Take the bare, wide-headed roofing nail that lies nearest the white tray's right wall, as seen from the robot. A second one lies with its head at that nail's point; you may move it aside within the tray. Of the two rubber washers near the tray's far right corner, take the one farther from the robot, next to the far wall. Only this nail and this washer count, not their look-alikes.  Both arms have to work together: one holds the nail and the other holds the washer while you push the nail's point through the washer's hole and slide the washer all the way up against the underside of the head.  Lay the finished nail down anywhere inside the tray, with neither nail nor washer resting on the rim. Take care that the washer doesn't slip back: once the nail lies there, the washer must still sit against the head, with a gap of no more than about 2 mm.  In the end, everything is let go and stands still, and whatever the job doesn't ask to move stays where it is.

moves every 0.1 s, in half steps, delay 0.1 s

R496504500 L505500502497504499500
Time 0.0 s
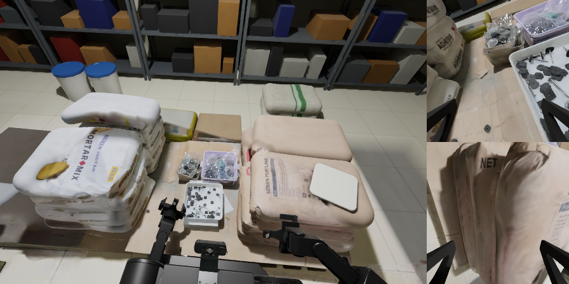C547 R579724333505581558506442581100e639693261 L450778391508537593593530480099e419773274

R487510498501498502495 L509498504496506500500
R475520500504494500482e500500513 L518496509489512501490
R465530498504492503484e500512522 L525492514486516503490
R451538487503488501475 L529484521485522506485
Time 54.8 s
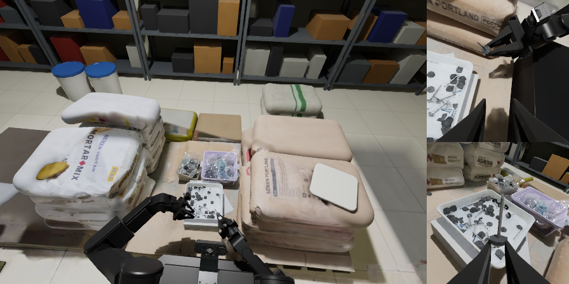C547 R512772367451528583579475555016e595765278 L481753359582557491508472404030e381732317

R503528544470522500490 L476482506
R505532545470522498490 L486484503
R504534543470522498490 L488484504
R503528546470522498490 L490484503e495498494
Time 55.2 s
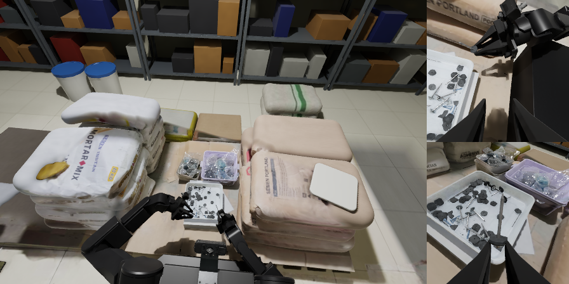C547 R513777373464547581587485547016e586768283 L479753359581557491509472404031e380731316

R501528545470522498490 L490484503
R497526547470522498490 L492484502
R495526546470520498490 L492482502
R495524547470520498490 L492482502
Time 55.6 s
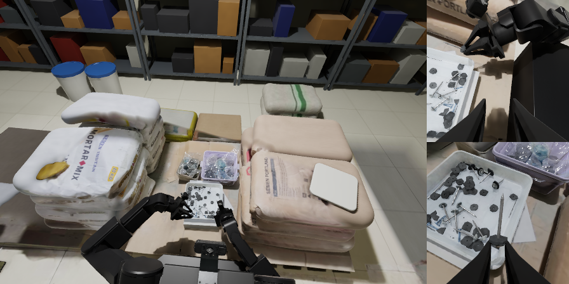C547 R513782380477565572593493536016e577770292 L478753359581558491509473404031e380731316

R497526547467522497490 L495482503
R495526547467522497490 L495482503
R493526547467522497490 L492484502
R496528545469522496490 L492484502
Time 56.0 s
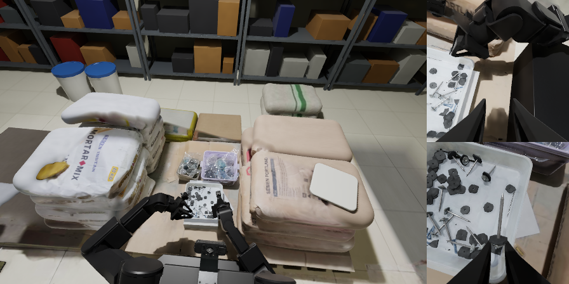C547 R513786388487580558597499523016e567769303 L478753359581558491509473404031e380731315

R494530541470520495490 L492484502
R498536530476514497490 L493482504
R498536522483510498490e487482536 L493482504
R504534512487508498490e499484528 L496486502
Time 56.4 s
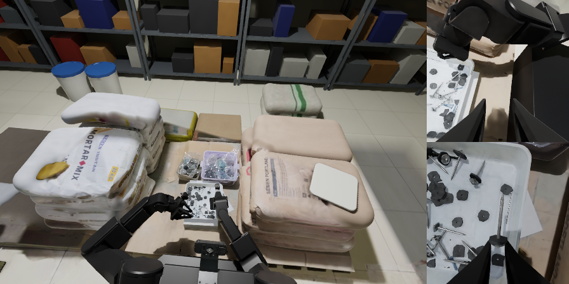C547 R512790395495589545599500511016e559766312 L478752359581558491509473404031e380731315

R502528508493502495490 L496486502
R501526502494500497490 L495488503
R502526499 L495488503
R500522500 L495488503
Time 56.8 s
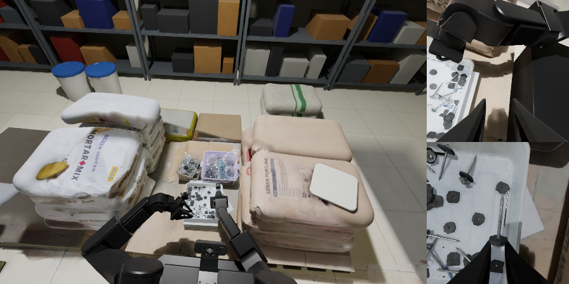C547 R513794396497591542600500508016e559764315 L478752359581557491509473404031e380731315

R499520498e510492511 L495488503
R498522496e511490512 L495488503
R504518503 L495488503
R515518503 L495490503
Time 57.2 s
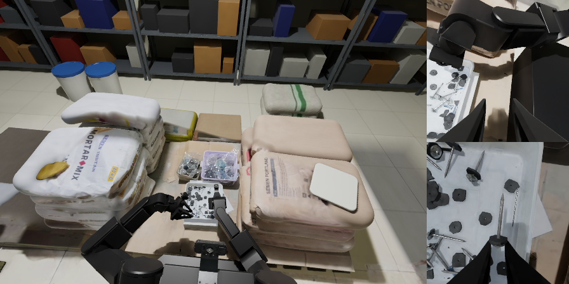C547 R510795396495591542600501509016e559764316 L478752359582557492509473404031e380731315

R513516500 L493494504
R512512501 L496496505
R512512501 L499496503
R510508502 L499496503
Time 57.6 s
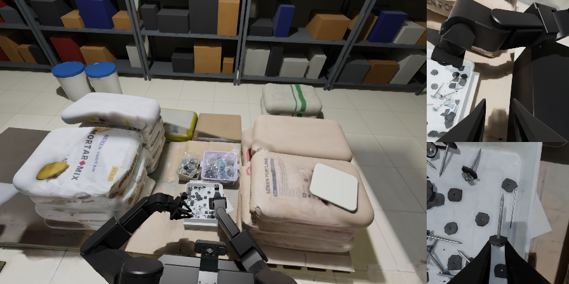C547 R511797396496591541600501508016e559763316 L477751359581557492509474404031e379731315

R507506501
R505506502
R504504500 L499496503
hold
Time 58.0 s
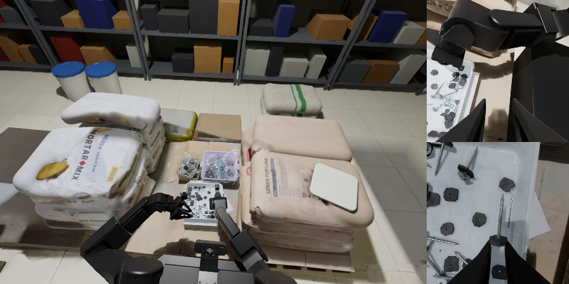C547 R511797396497591541600500508016e559763316 L477751359581557492509474404031e379731315

hold
hold
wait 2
R500506500
R499512498
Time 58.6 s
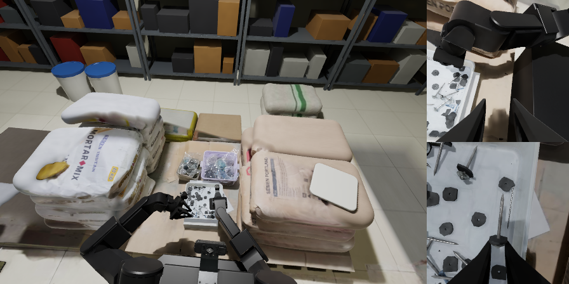C547 R512798396497591541600500508016e560763316 L477751359581557492509474404031e379730315

R495520496
R493524490
R490522489
R488516490e503496505
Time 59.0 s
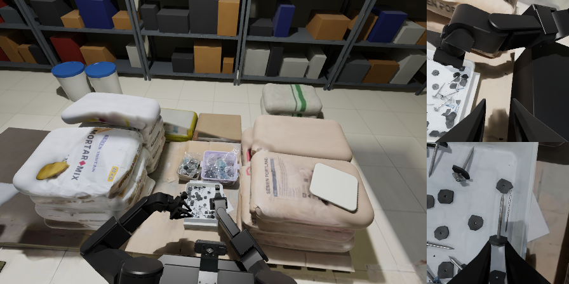C547 R512799397498591542600499508016e560763316 L477751359581557492509474404031e379730315

R489518488e505496504
R497516495
R504514500
R501512497
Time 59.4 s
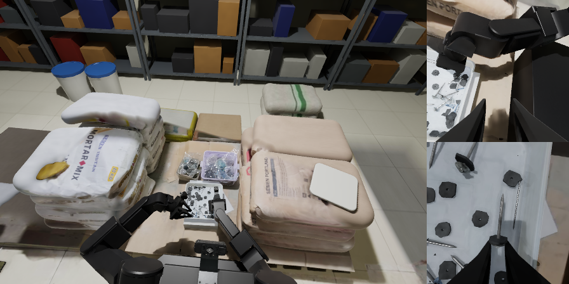C547 R510802395497591541600500509016e560763316 L477751359581557492509474404031e379730315

R498512496
R498512496
R497512495
R497508495e505496504
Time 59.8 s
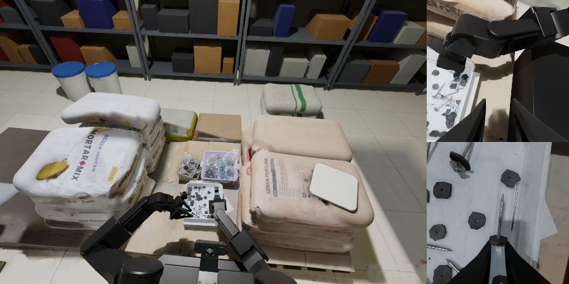C547 R511803396497591541600499508016e560763316 L477751359581557492509474404031e379730315

R495506496e505496504
hold
R502498504
hold
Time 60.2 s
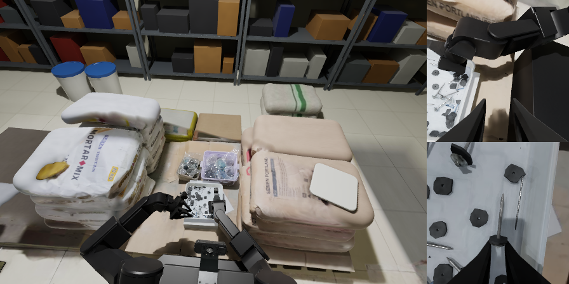C547 R510804395497591540600500509016e560763317 L477751359581557492509474404031e379730315

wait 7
R500498500500500500514
R500498500500500500509
R500498500500500500507
hold
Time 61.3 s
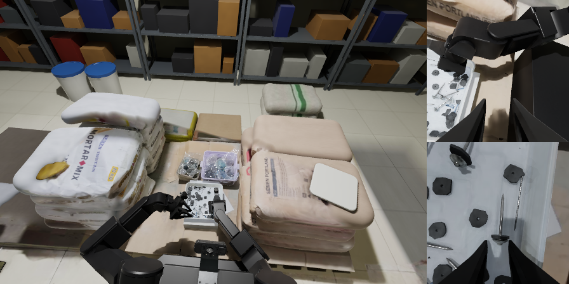C547 R510804395497591540600500508024e560763317 L477751359581557492509474404031e379730315

hold
hold
R498498501501500502507
R499498498501500502507
R500490496
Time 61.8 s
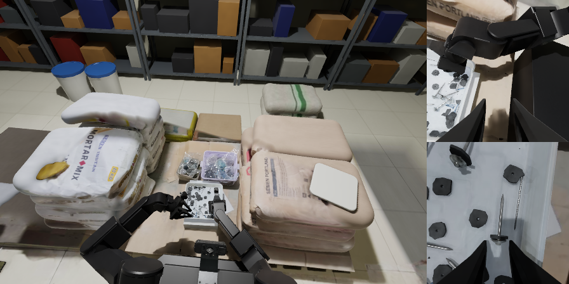C547 R510804395497591540600500508028e561763317 L477751359581557492509474404031e379730315

R501484493
R501468488
R500454482
R498442479e526490507
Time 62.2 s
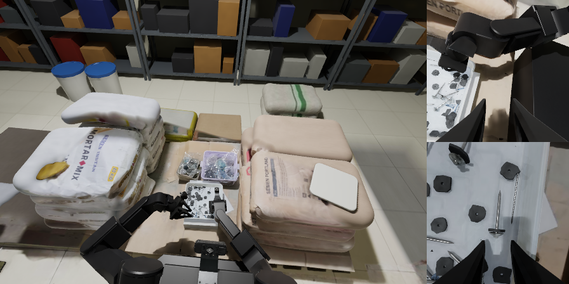C547 R511801393497592539600500507030e562762317 L477751359581557492509474404031e379730315

R496436475e528486510
R497442486504494500500
R491454491505496502500
R492476493
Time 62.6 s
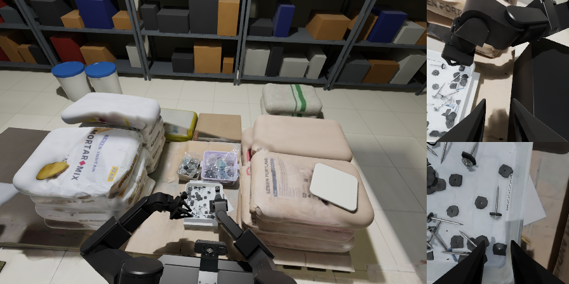C547 R512792390497592539600500508030e566761318 L477751359581557492509474404031e379730315

R495490496
R498496496
R499496498
R499498498
R499496498
R498498496
R499496498
R499496498
R499496498
R499496498
R499496498
hold
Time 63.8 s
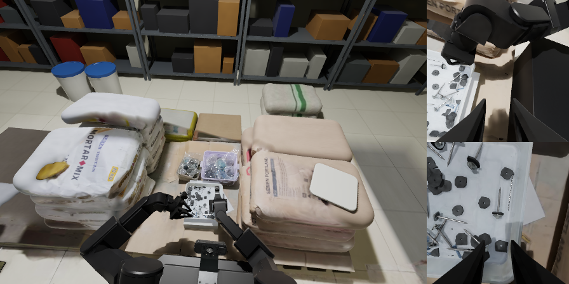C547 R511790389497592540600500508030e566760319 L477751359581557492509474404031e379730315

hold
hold
hold
hold
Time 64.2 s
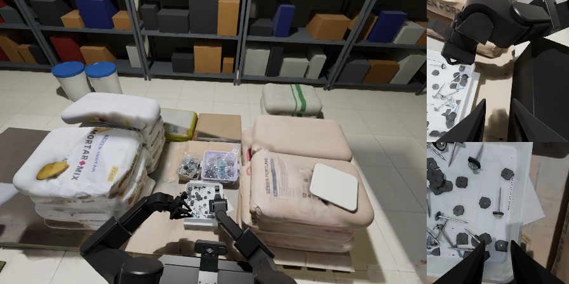C547 R511790389497592540600500508030e566760319 L477751359581557492509474404031e379730315

hold
hold
hold
hold
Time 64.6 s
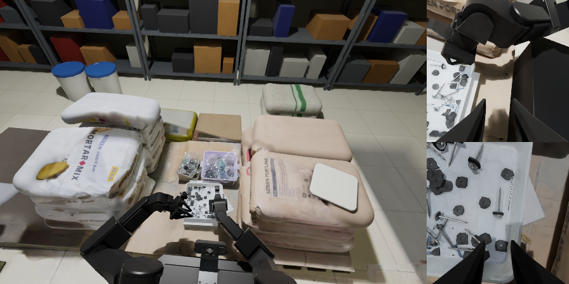C547 R511790389497592540600500508030e566760319 L477751359581557492509474404031e379730315

hold
hold
hold
hold
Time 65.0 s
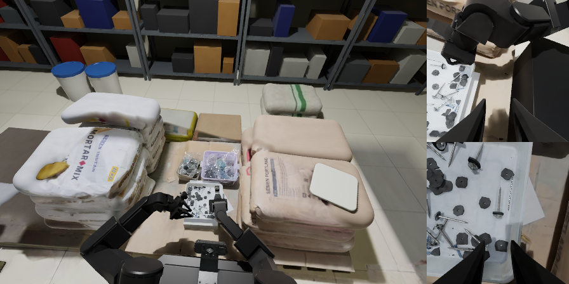C547 R511790389497591540600500508030e566760319 L477751359581557492509474404031e379730315

hold
hold
hold
hold
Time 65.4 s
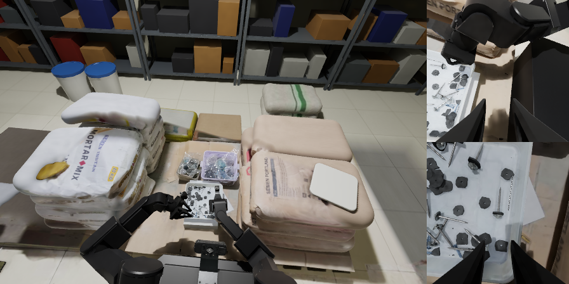C547 R511789389497591540600500508030e566760319 L477751359581557492509474404031e379730315

done
